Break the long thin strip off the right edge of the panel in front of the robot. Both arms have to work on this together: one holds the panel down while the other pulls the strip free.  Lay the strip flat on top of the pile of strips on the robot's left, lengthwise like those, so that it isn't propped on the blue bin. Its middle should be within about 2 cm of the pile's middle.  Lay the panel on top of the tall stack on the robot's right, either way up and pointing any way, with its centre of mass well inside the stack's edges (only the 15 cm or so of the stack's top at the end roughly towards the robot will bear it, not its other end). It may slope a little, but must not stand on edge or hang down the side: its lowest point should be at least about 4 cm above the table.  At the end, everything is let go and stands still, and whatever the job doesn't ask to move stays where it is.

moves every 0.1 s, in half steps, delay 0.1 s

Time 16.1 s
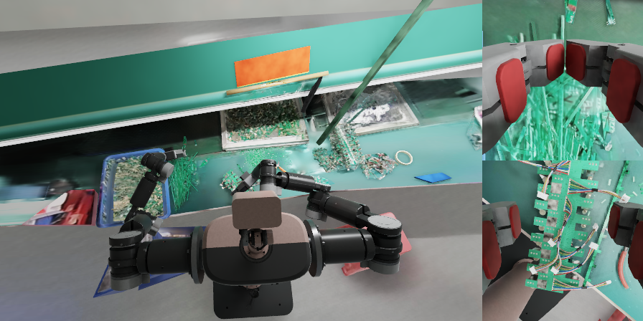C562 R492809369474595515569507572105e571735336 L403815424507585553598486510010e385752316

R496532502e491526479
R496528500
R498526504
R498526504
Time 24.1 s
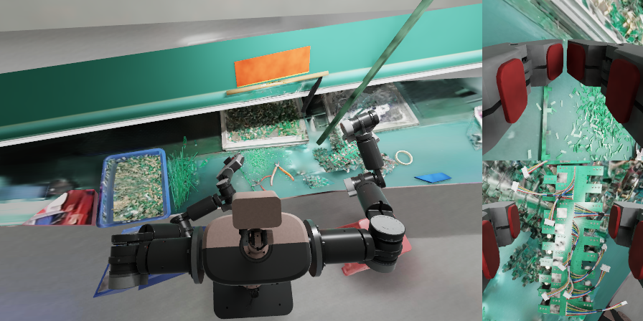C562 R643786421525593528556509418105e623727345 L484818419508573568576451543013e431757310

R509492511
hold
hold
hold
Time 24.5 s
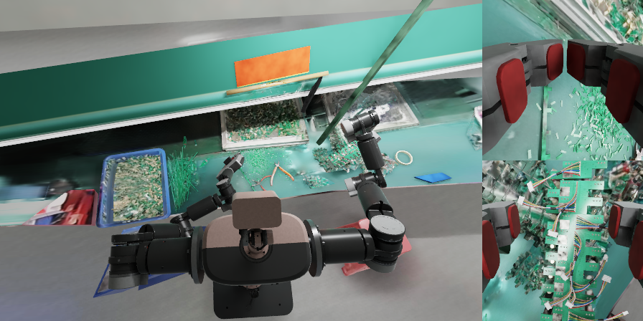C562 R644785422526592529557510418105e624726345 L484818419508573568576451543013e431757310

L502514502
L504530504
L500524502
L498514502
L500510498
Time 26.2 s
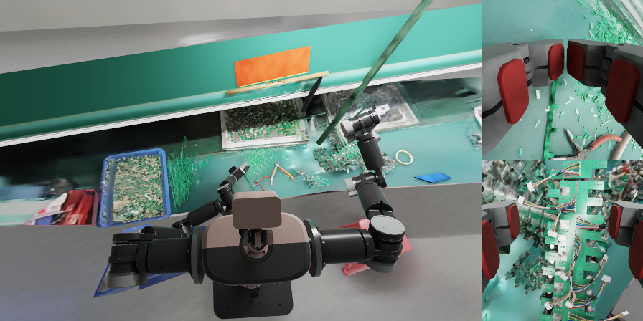C562 R644785422526592529557510418105e624726345 L494823404517578560575450543013e432760305

L507484490498502498500
L500478502
L493474512502498500500
L496484508
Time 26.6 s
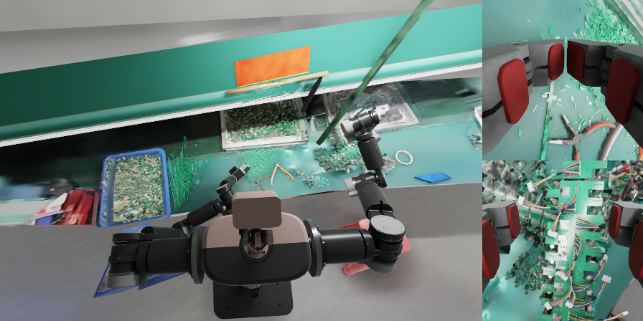C562 R644785422526592529557510418105e624726345 L494820403518579559575450543013e433760305

L500496502
hold
hold
L507496482496504498500
L514494465492508496500
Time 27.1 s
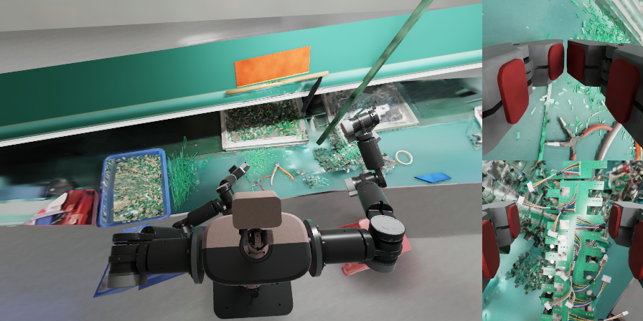C562 R644785422526592529557510418105e624726345 L495818402519579559575450543013e433760305

L523490441484514491507
L531486422481518489507
L537486408477522485507
L542488394473524482507e484502507
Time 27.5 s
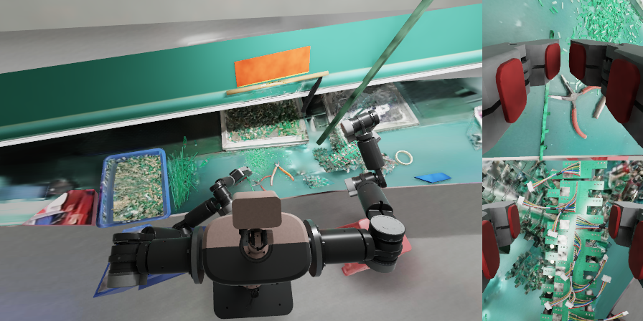C562 R644785422526592529557510418105e624726345 L502815385533584543577450539025e432761304

L542494392471524486505e485496517
L542502392471526490506
L544514394470524492500
L546522396468524496500
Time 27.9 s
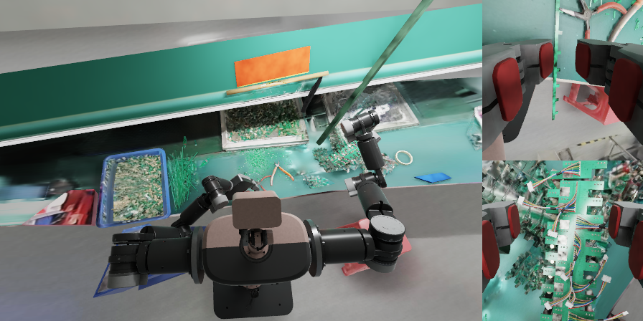C562 R644785422526592529557510418105e624726345 L511817361546588515580452536031e431759307

L539522410472522498505e492480536
L534518426476518497505e482482537
L515518449484514499500
L512510467490508499500
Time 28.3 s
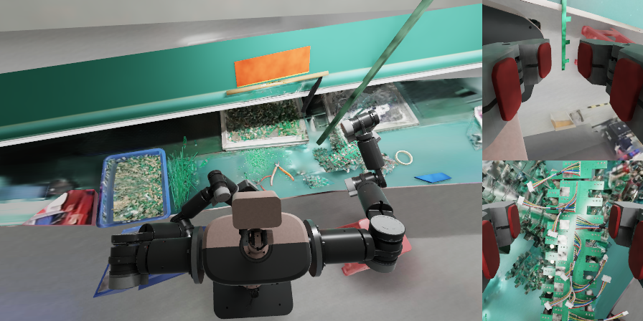C562 R644785422526592529557510418105e624726345 L518822344547588492584458533035e431756311

L507504482494504500500
L502500496e489498509
Le488500507
hold
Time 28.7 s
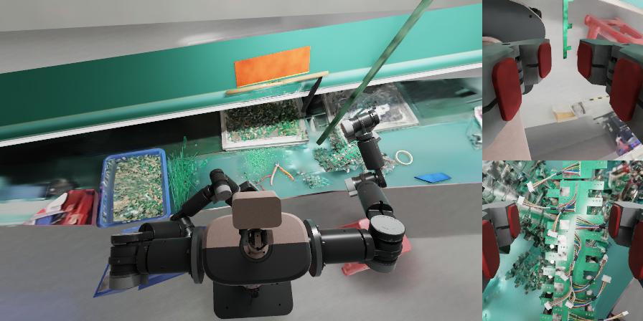C562 R644785422526592529557510418105e624726345 L519822342548587489585458532035e431755313

hold
hold
L504508500
L510516501
L510518499
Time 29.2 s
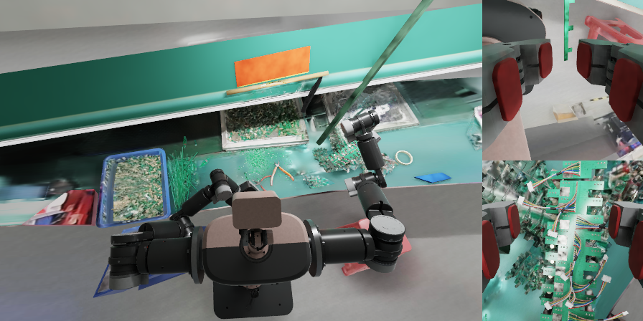C562 R644785422526592529557510418105e624726345 L520824342547587489585458533033e431755313

L510518499e490500505
L510518499e490500507
L506518500
L504510500
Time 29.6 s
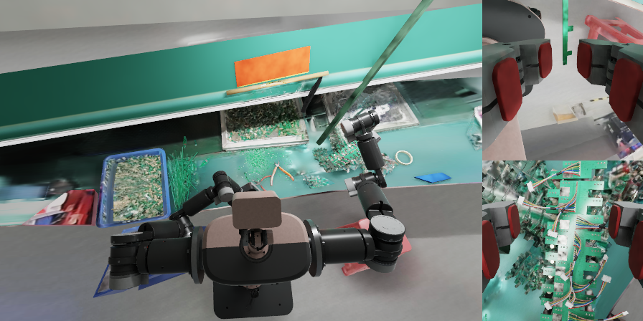C562 R644785422526592529557510418105e624726345 L522828342548587489585458533034e430755313

hold
hold
hold
L502500500500500500491
L502500500500500500491
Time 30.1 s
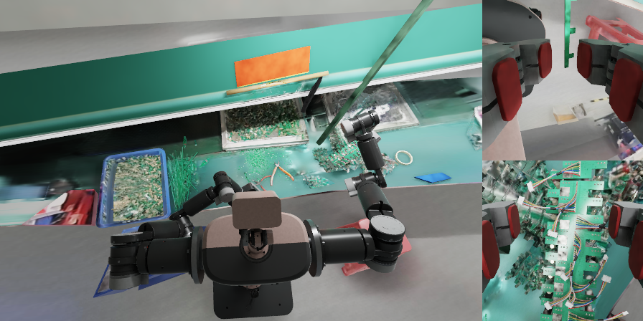C562 R644785422526592529557510418105e624726345 L522828342547587489585458533026e430755313

L502500500500500500494
L502500500500500500493
L502502500500500500495
hold
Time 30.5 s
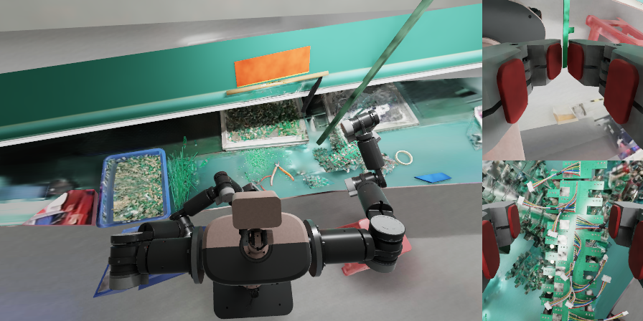C562 R644785422526592529557510418105e624726345 L522828342547587488585458533013e431755313

L500502498
hold
hold
hold
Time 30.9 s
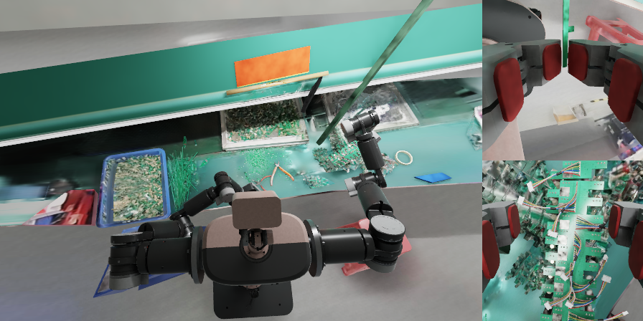C562 R644785422526592529557510418105e624726345 L522828342547587489585458532012e431755314

L500496500
L498494500
L496492500e488500507
L494490500e486500507
L494496502
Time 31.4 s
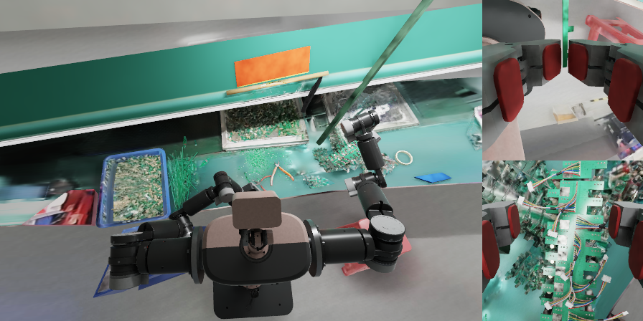C562 R644785422526592529557510418105e624726345 L522827341548587489585458532012e430755314

hold
hold
hold
L486500499
L472500498500502502500
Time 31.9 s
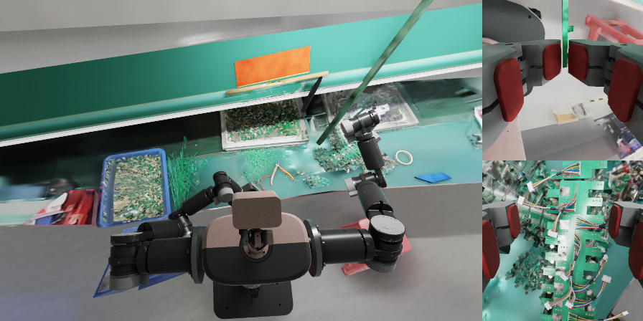C562 R644785422526592529557510418105e624726345 L521826342547587489585458532012e428755315

L454500497500506502500
L442500497500508502500
L426502498500508504500
L416500497498508506500
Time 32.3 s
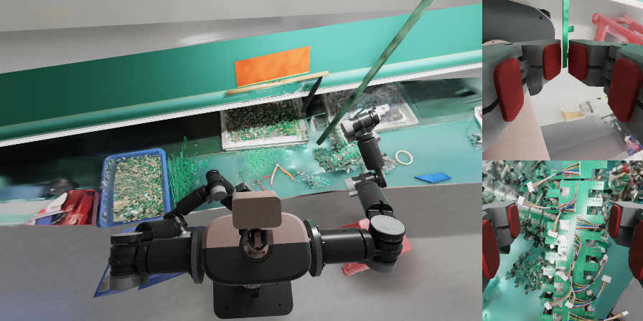C562 R644785422526592529557510418105e624726345 L508827340545588486588460527012e421757315

L412500497498508506500
L414498499500510504500
L412500497500510506500
L412500497498508506500
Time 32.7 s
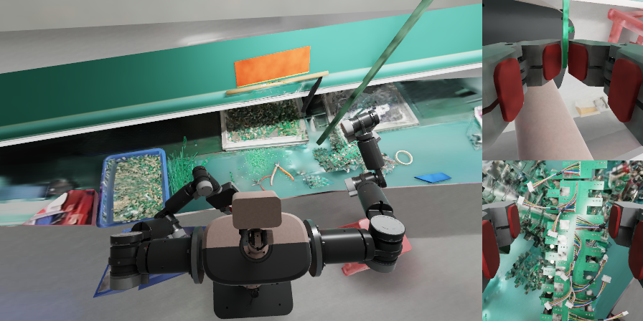C562 R644785422526592529557510418105e624726345 L489827339539590481591465521012e411757316

L412500497498508504500
L412500497500510506500
L412500497500510506500
L416498497498508504500
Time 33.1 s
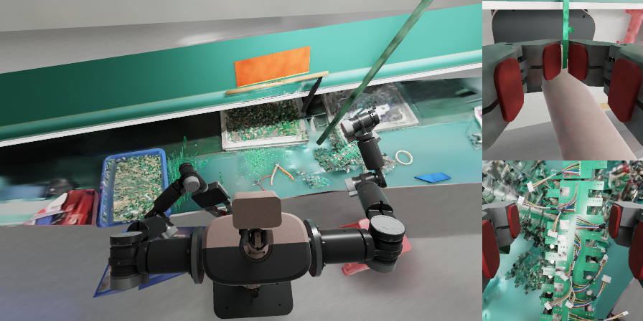C562 R644785422526592529557510418105e624726345 L470827338534591477594468514012e401756317

L430500498498506504500
L442500499500506504500
L456500499
L470500500500502502500
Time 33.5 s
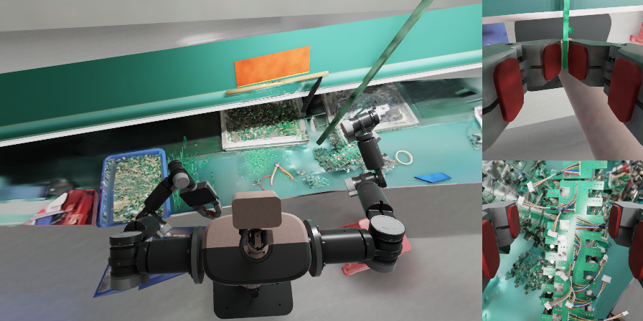C562 R644785422526592529557510418105e624726345 L457826338531592475595471511012e395755317

L486500499
hold
hold
hold
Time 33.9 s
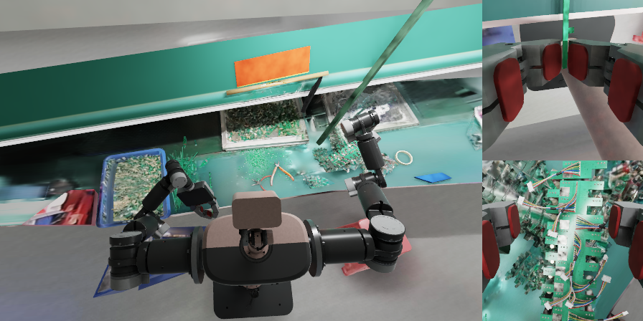C562 R644785422526592529557510418105e624726345 L455826337530592475595471510012e392756315

L501504482500502492500
L502508464503504484500
L500510464501502486500
L499510474501500490500
L501506488500500496506
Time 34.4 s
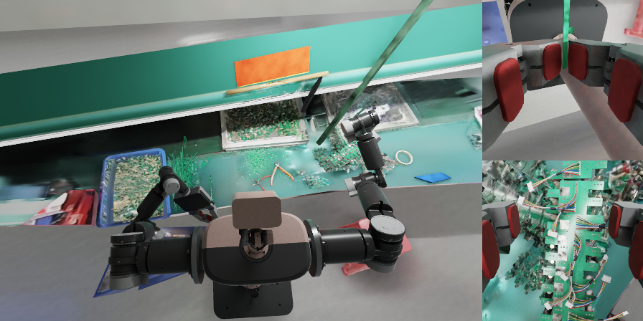C562 R644785422526592529557510418105e624726345 L455828331539589476592461508012e388759309

L500502496500500500506
L500498500500500500509
L498496500500500500509
L498496500500500500511
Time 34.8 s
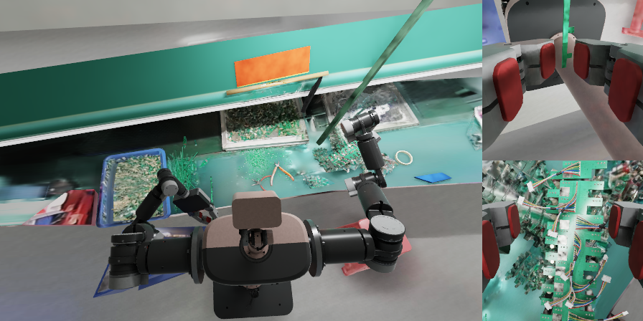C562 R644785422526592529557510418105e624726345 L455828330539589475592461508024e387760308

L498496500500500500511
L498498506500500508500
L499502512499500514500
L499502518501500522500
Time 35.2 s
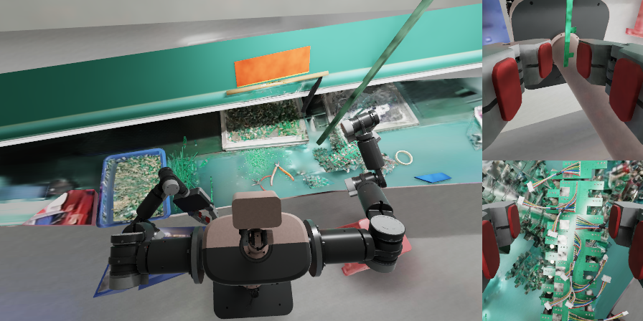C562 R644785422526592529557510418105e624726345 L455828332535590475594466508033e391758312

L497500520502500530500
L501498522502502530500
L503500522502502528500
L499500518501502522500
